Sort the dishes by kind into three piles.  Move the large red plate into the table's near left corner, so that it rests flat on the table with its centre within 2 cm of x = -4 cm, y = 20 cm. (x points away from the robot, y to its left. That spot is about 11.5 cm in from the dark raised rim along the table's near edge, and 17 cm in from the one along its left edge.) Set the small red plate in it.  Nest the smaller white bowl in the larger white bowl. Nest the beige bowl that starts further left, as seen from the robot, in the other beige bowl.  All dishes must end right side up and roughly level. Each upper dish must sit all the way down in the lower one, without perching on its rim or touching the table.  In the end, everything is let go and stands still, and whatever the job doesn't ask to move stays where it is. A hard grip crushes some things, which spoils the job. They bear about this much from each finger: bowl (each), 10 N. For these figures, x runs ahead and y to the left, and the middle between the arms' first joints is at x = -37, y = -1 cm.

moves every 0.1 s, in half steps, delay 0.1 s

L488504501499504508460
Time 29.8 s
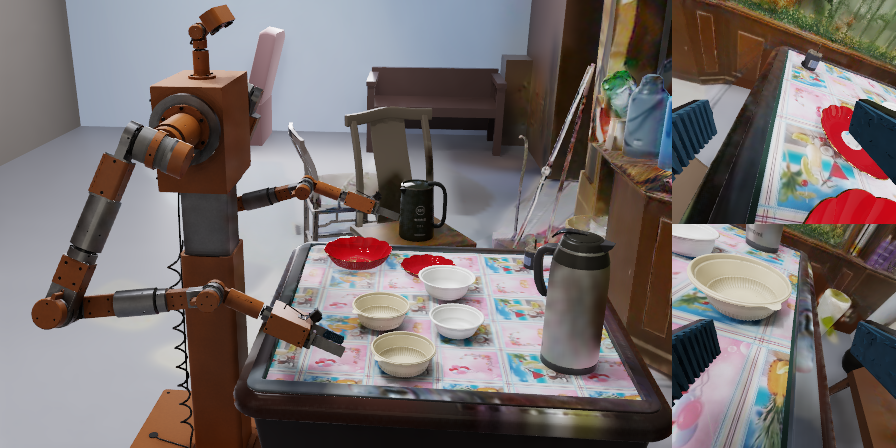C520 R499698597591539490501473404088e353674595 L545690786593534488498470404088e401688798

R500504498 L478498505496506515460
R500504498 L466496506493512527460
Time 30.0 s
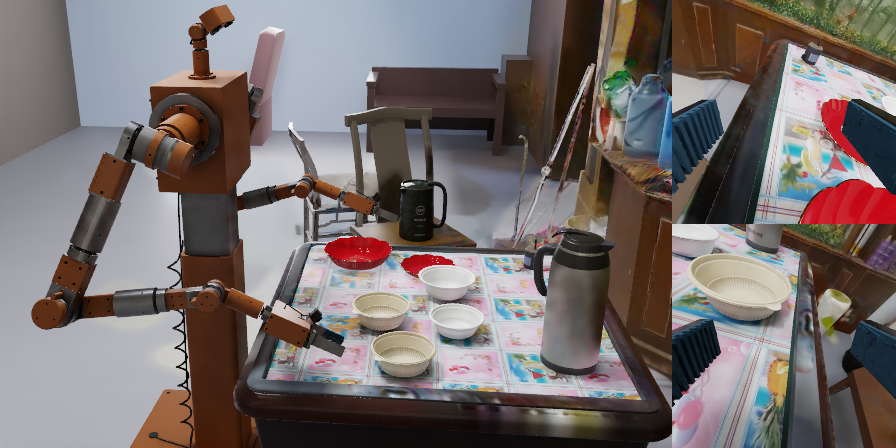C520 R499698597591539490501473404088e353674595 L543691786591539485498469405066e402687803

L457500507490516537464
L459492509491518541477
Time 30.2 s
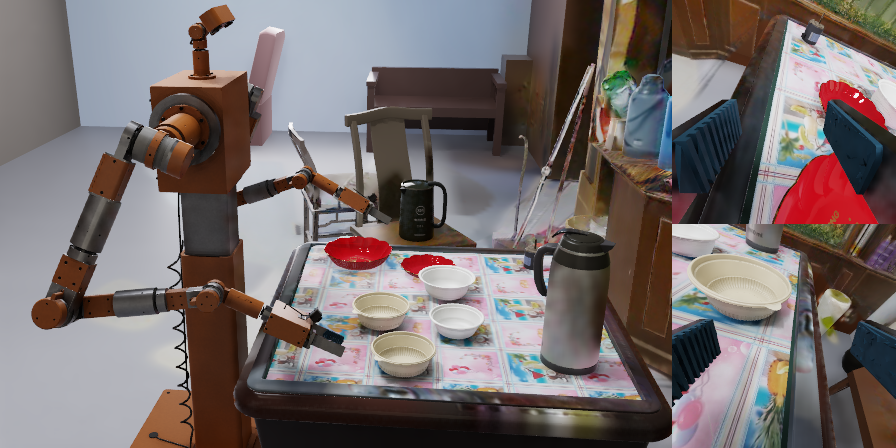C520 R499698597591539490501473404088e353674595 L537693786582553477497464407042e406687814

L461494507489520544489
L465490508489520542495
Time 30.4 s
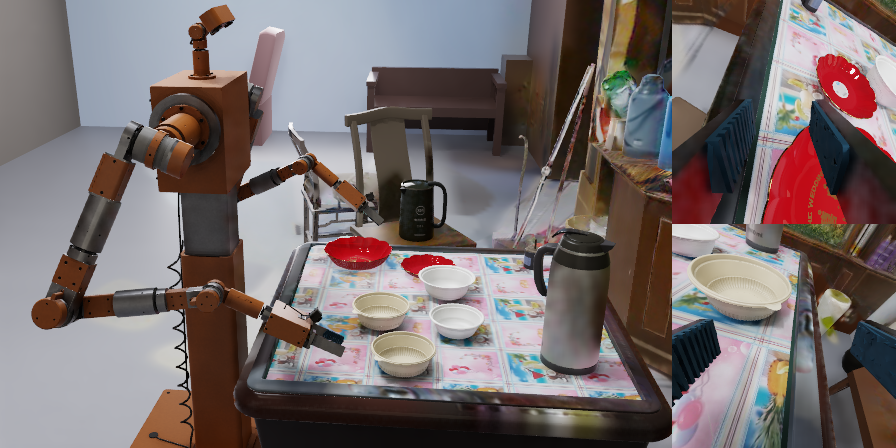C520 R499698597591539490501473404088e353674595 L531694786569566468497459409034e414684827

L465492510491520543500
L465492510491520543500
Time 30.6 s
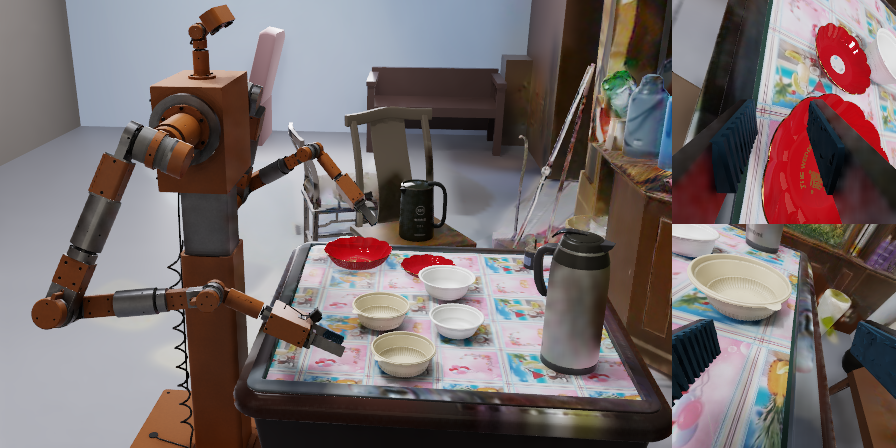C520 R499698597591539490501473404088e353674595 L526695786553575460497455411032e423680839

L465494512491520543500
L465496512491518541500
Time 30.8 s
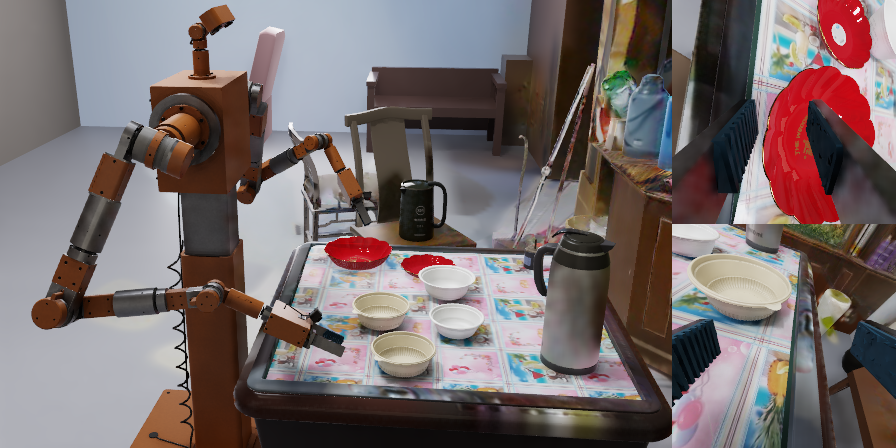C520 R499698597591539490501473404088e353674595 L520696786535581454499451413031e432674848

L467498510491516539500
L471502508492514531500
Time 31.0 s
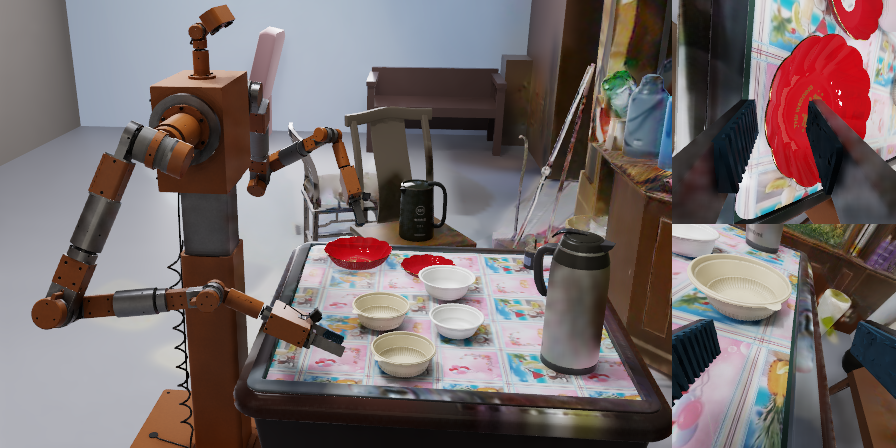C520 R499698597591539490501473404088e353674595 L515696787518584449502448415031e438670853

L476504505493512525500
L484506504496508517500
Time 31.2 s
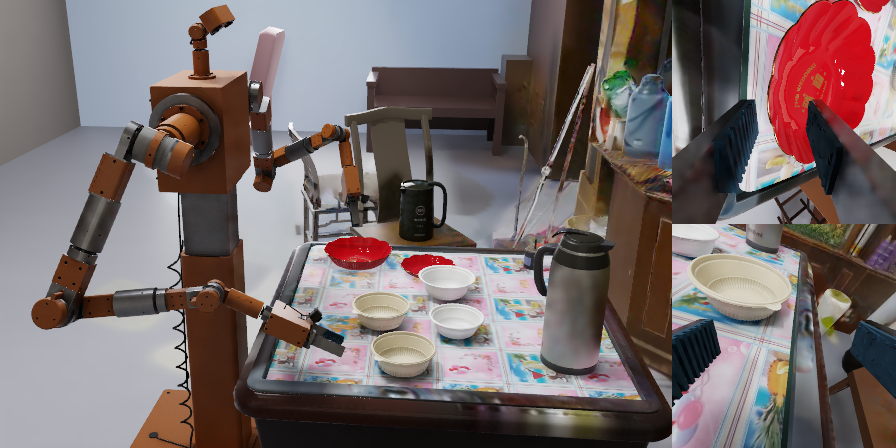C520 R499698597591539490501473404088e353674595 L512697788507584446504446416031e441667855

L492504503497504510500
hold
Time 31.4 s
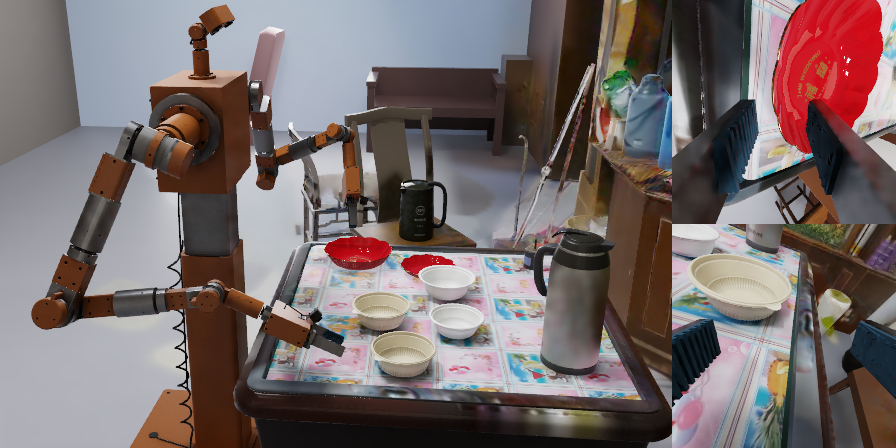C520 R499698597591539490501473404088e353674595 L511698788503584445505445417031e442667856

L504496500
L506494499
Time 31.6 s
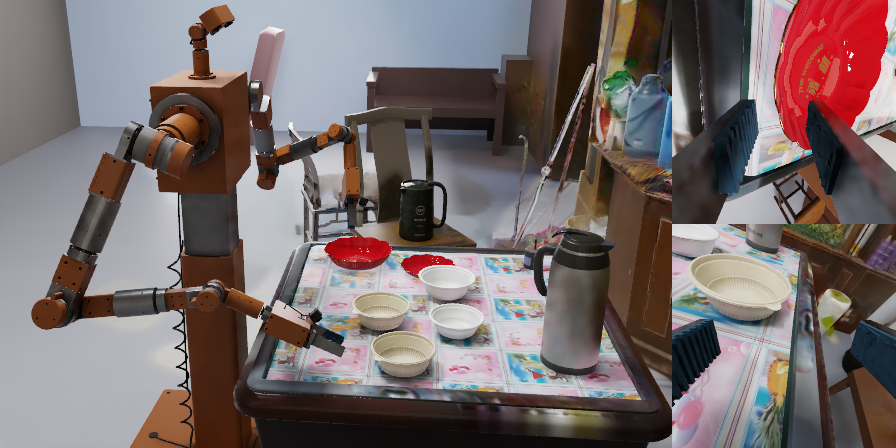C520 R499698597591539490501473404088e353674595 L510699788502583445506445417031e442666856

L506494499
L506494497
L506494497
L504496500
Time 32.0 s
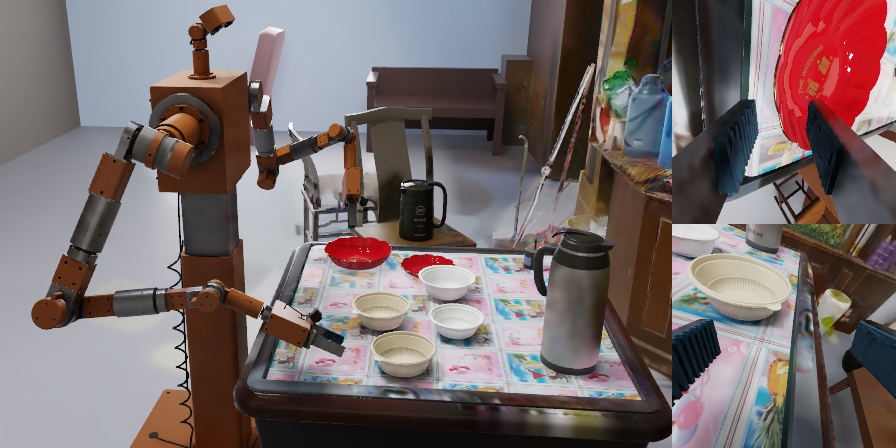C520 R499698597591539490501473404088e353674595 L511698788502583445505445417031e443666856

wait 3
L509498507
L516496514
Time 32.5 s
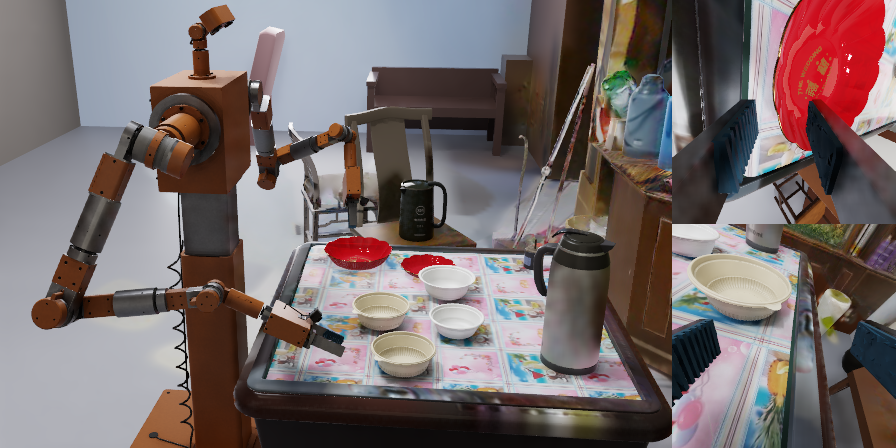C520 R499698597591539490501473404088e353674595 L511698788502583445505445417031e443666856

L512514501
L506532485
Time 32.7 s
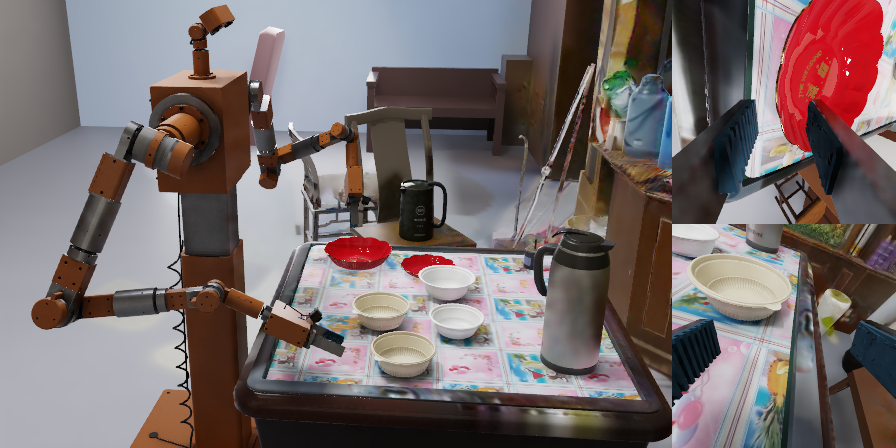C520 R499698597591539490501473404088e353674595 L513699790503584445505445416031e444666856

L502536480
L500530482
